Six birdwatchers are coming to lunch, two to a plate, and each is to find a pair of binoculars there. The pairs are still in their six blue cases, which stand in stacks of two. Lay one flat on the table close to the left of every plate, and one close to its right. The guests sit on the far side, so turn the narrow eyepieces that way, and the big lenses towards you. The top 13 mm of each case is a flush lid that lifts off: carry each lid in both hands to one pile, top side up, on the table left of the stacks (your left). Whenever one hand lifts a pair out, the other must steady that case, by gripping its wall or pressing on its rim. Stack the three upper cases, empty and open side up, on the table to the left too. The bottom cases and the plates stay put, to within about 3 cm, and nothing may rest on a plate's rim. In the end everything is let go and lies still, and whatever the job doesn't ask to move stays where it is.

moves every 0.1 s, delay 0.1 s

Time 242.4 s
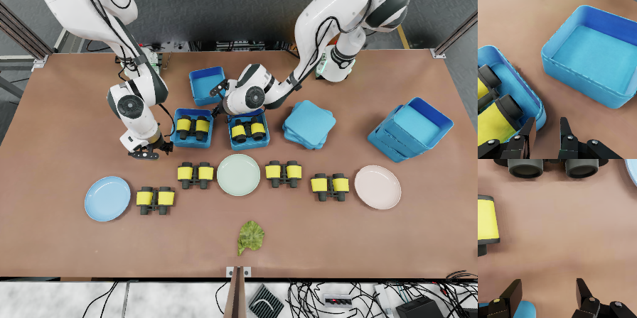C571 R407715337484599498401484503064e378574422 L468713389455579542569501573030e586593408

R515493540495501501500 L481500467501482500500
R516493539495501501500 L480501466502482500500
R517492539495501501500 L480502466502481500500
R517492539495501501500 L479503465502481500500
R518492539495501501500 L479505465502481500500
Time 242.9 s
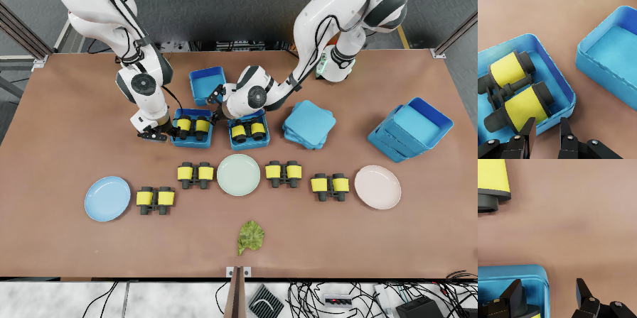C571 R413714354483598497402483506064e377570431 L464711378449580531554502584030e584594408

R518492538495500501500 L479506465502481500500
R518492538494500501500 L479507465502481500500
R518492537494500500500 L479508464502482500500
R518491537494501500500 L479509464502482500500
R518492537494501500500 L479512464502482500500
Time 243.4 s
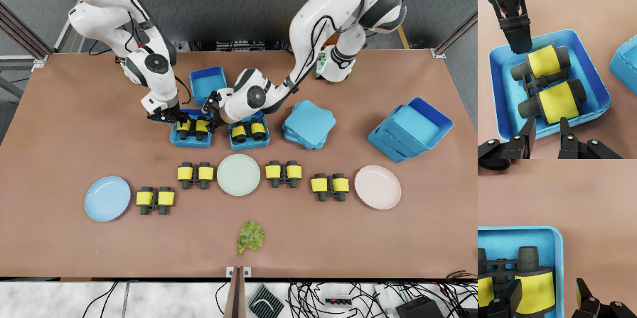C571 R420713371482598495402483508064e375567440 L460710366446581520537501593030e581596409

R518493533494501500500 L480514466502482500500
R514494523495500500500 L483514473502486500500
R512496517495500500500 L485515476502488500500
R511498512495500500500 L487514478501489500500
R511499511495500500500 L488514478501489500500
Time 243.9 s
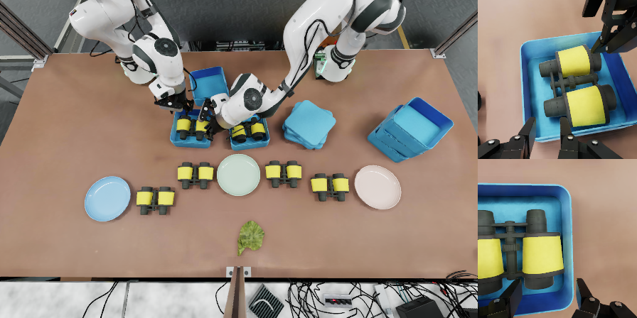C571 R425713385482598494402482509064e373565446 L457711358444582512523501597030e577600409

R511499509495500500500 L489514480501490500500e491519493
R511498507495500500500 L489513483501492501500e492518493
R510497504495499500500 L491513484501493500500
R509497502495499500500 L492513485501493500500
R509496502496499499500 L492513486501493500500
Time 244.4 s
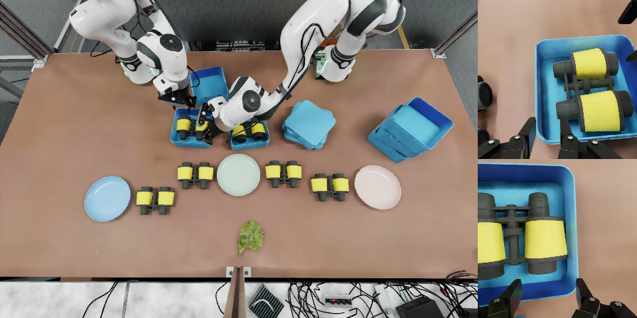C571 R427714390481598493402482510064e373565447 L455713354443582509515500599030e575602409

R509497502496500499500 L492513486500494500500
R509496501496500499500 L492513487500494500500
R509496500496500499500 L493512488500495499500
R508495497496499499500 L494511490500496499500
R508495496496499499500 L495511491500496499500
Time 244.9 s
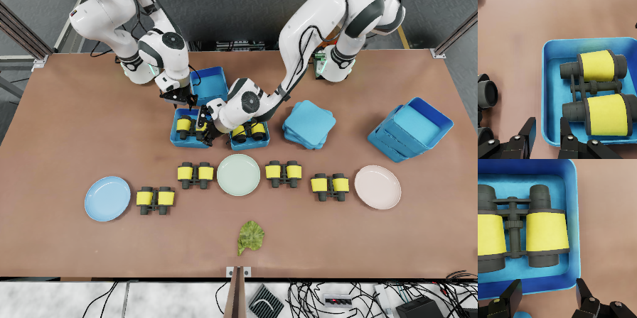C571 R428715393481598493402482511064e373565448 L454713352443582507512500599030e574604409

R507494495496499499500 L496511492500497500500
R507494494496499499500 L496511492500497500500
R507494494496499499500 L497510493
R505495495496500500500 L497508494
R503496496 L498504497
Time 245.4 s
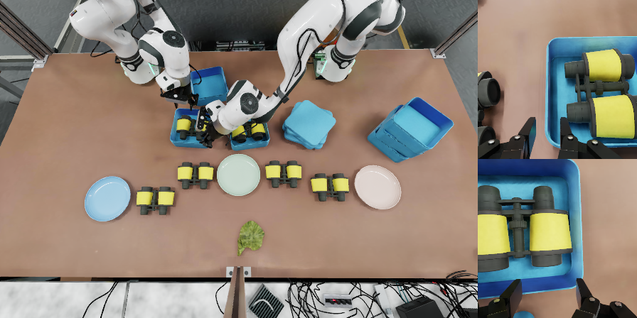C571 R429714392482598491402483510064e373565448 L453715350443582505509500600030e573605408

R501498496
R500500497 L499497501
R499501497 L500496502
R499501497 L501497502
L502498502
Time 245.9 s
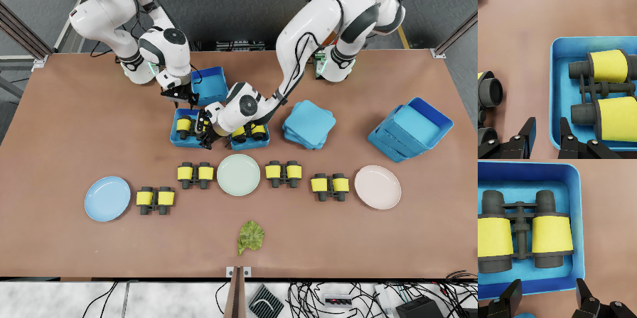C571 R430714392482598489402483511064e373565449 L452716349443582505509500600030e573607408

L502498502
L502498502
L502498502
L502498502
L502498502
R501508500 L501503502
R501515500 L499507502
R501526500 L496515502
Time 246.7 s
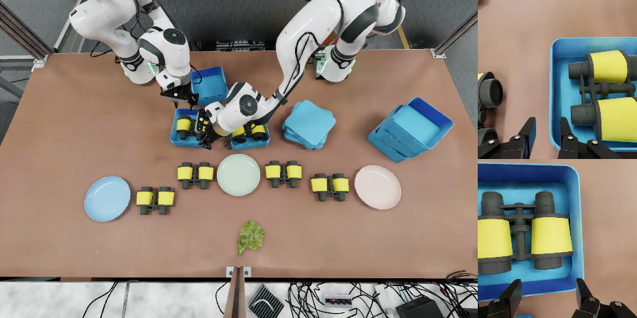C571 R429714391481598488402483511064e373565449 L452716349442582505509500600030e573607408

R500536501 L492520502
R500535502 L492520501
R499536502 L489522498
R498532501 L486520496
R498529499 L485519494
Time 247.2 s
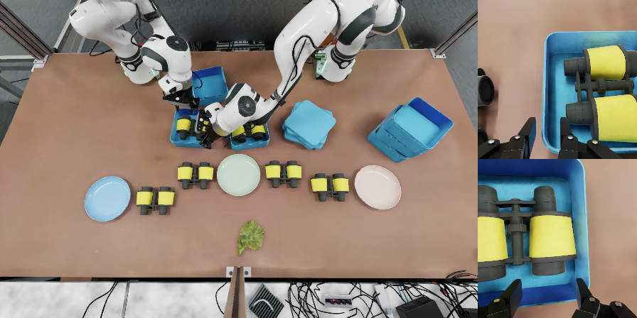C571 R429721391481597488402482511064e378567443 L452720351443582506509500600030e571609407

R499522498 L486516494
R500520497 L487515493
R500517496 L488515493
R500517495 L488515493
R500518495 L488516494
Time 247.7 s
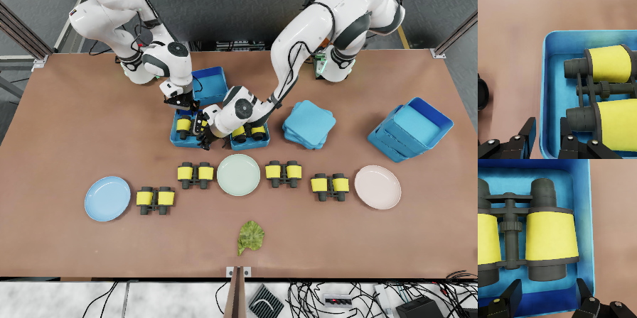C571 R428727391481597488402482511064e381568438 L449724352443582506509499600030e570613407

R500516495 L489514494
R500517495 L491513493
R499516495 L492512493
R500515495 L493511493
R500513496 L494510493
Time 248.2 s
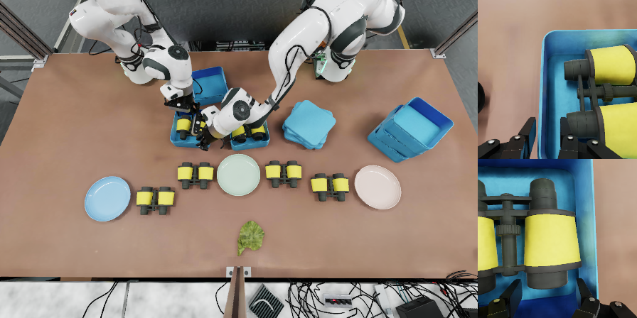C571 R427729390481597488402482511064e382570436 L447726352443582506509499600030e568615407

R500511497 L495509493
R500509498 L495508493
R500509498 L495508493
R500508499 L496507494
R501506499 L496506496
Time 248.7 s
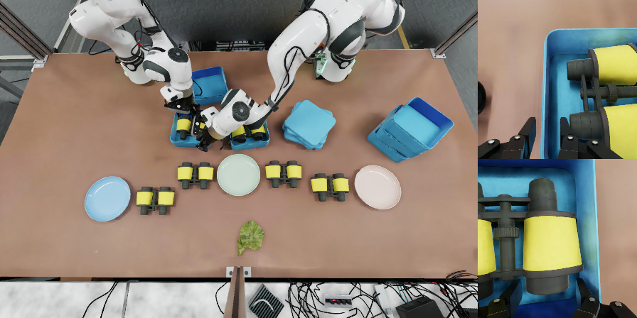C571 R427731390481598489402483511064e383570434 L446727351443582505509500600030e568617407

R501504500 L498503498
hold
hold
R501498501 L501497500
R501497501 L502498501
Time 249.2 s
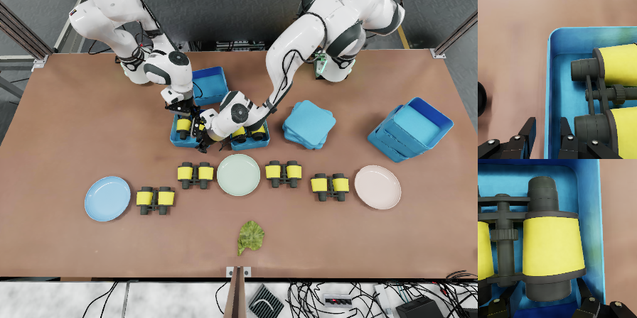C571 R427733389481598489402482511064e385572432 L445729350442582505509500600030e567619407

R500497501 L502499501
R500497501 L502499501
R499498500 L502499502
R499498500 L502499502
R499498500 L502499502
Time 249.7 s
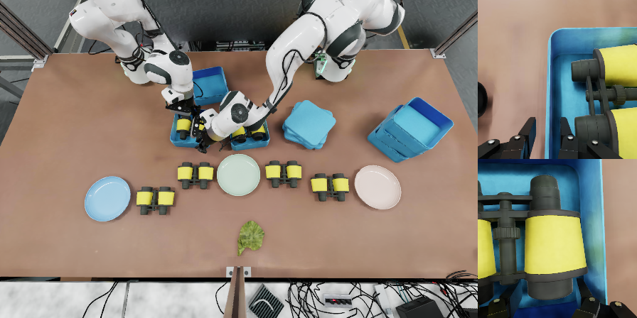C571 R428733389481598489402483511064e385572432 L445728350442582505509500600030e567619407

R499498500 L502499501
R499498500500499500460 L502499501501500499470
R499498500500499500460 L502499502501500499470
R499498500500499500460 L502499502500500499472
R499498500500499500460 L502499502500500499487
R499497501500499500460 L501500502500500499495
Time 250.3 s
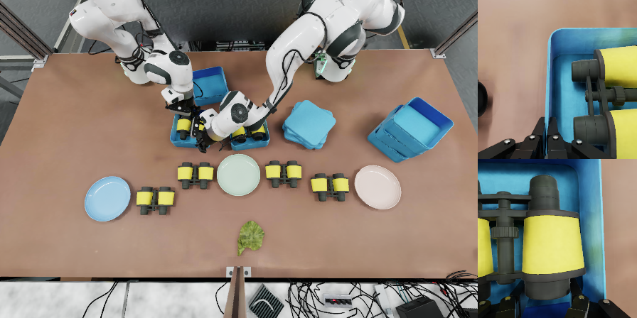C571 R428733389481598489402482511048e385571432 L445728350443582505508500600006e567619407

R499495501500499500460 L501500502500500500494
R499482505 L501500502500500500494
R499468508
R499454512
R498445516
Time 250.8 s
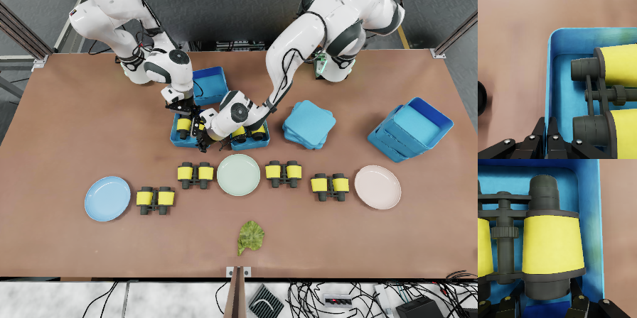C571 R428730389481598489402482511048e383570435 L445728350443582505508500600006e567619407

R497452515
R492454513
R489457510
R479465498
R472471487
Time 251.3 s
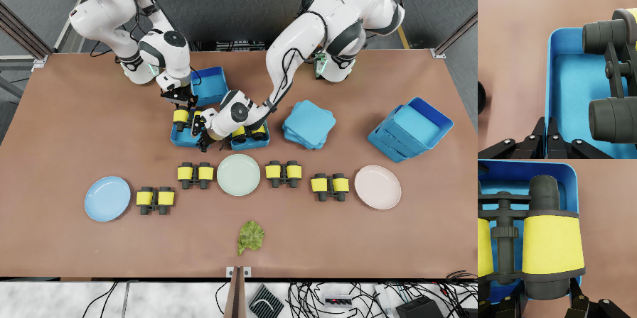C571 R428715392481597488402482511048e373565448 L446728350443582505508500600006e567619407

R469479481
R464487476 L499500499500500500525
R462493473502499499490 L499500499500500500525
R462496473 L499500499500500500524
R462498471 L500498499500500500513
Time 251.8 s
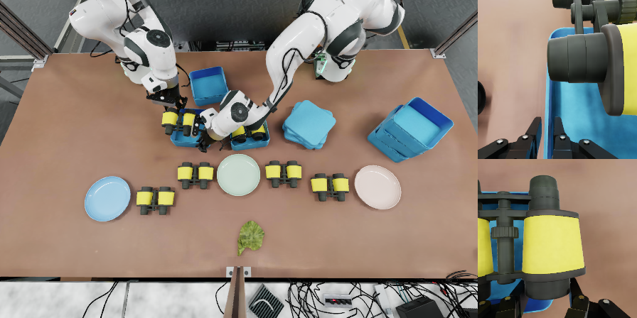C571 R417709383480597489402482510048e367564453 L446728350443582505508500600023e567619407

R462499469 L500496499
R464500468 L501494499
R464501467499497499490 L505480499
R464503467499497499490 L509468499
R464504466499497499490 L513457500
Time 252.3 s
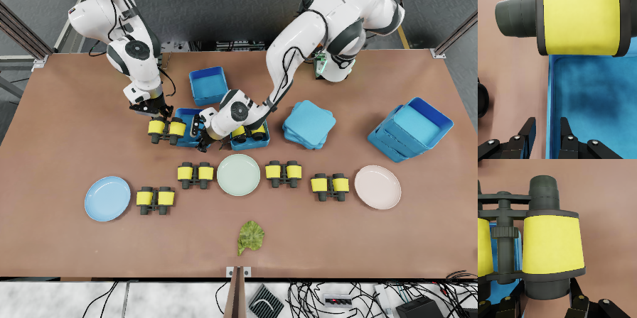C571 R403709373481598490402482510048e364564451 L445726350443582504508501600030e567617407

R463506466 L514462501
R463508464 L515471503
R464509464 L513481503503500499500
R463510462 L510492503503500499500
R462510460 L507498503503500499500
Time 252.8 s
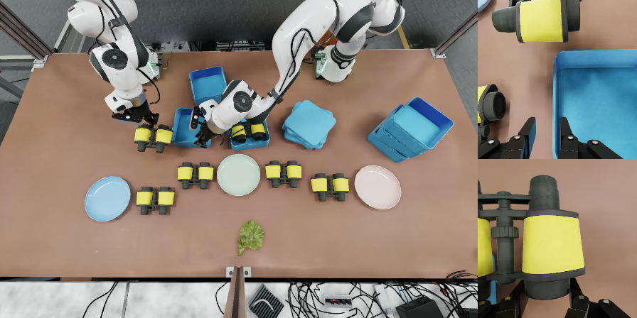C571 R389709363482598489402483509048e363564449 L448713349442582503508503600030e570608409

R462510460500497501490 L505501503503500499500
R462510459500497501490 L503502503
R461510460500497501490 L503501502
R461510460 L502500502
R460510460 L502499501
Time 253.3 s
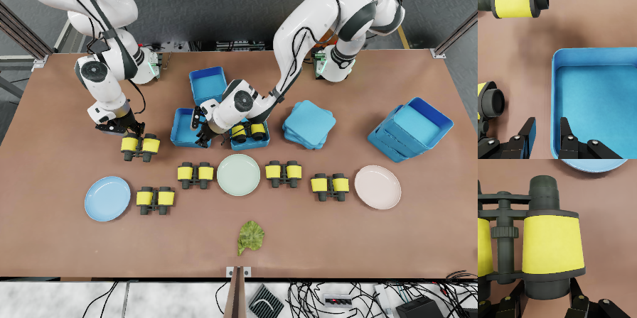C571 R375710353482598489402483508048e363565443 L449713350443582504508501600030e571607409

R460510461
R460511461
R460511462500498500490
R460511462
R459511463
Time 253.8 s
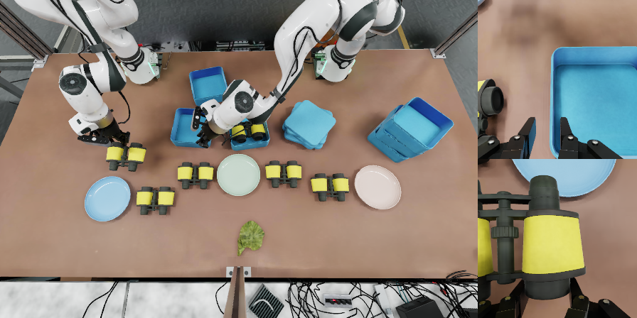C571 R360711343482598488402482506048e363567435 L449713350443582505508500600030e571607409

R458512464
R458512464
R457512464
R456512464500499499490
R456512464
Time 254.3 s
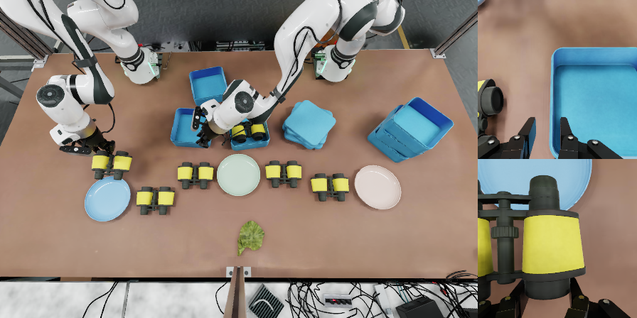C571 R345713333482598488402482505048e362570427 L449713350443582505508500600030e571607409

R455512464
R456513465
R457513466500498500490
R458514467
R458514468
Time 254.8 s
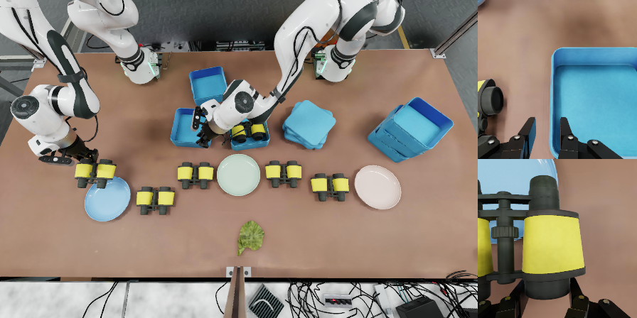C571 R329713325481598488402482504048e360574419 L449713350443582505508500600030e571607409

R457514468
R456514469
R456514470
R457515471501499498490
R457515471501498498490
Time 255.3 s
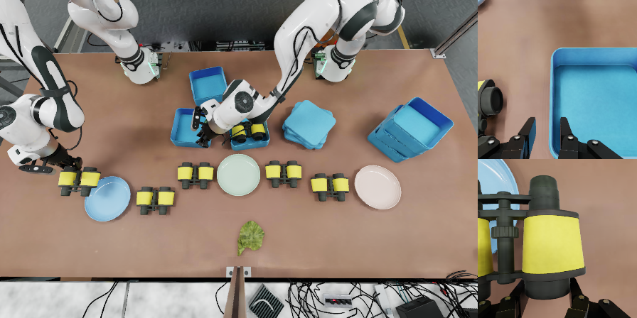C571 R313715317481597487402481504048e356579412 L449713350443582505508500600030e571607409

R458516471501498498490
R458517471501499497490
R458520471501499497490
R458523472501499497490
R471522477
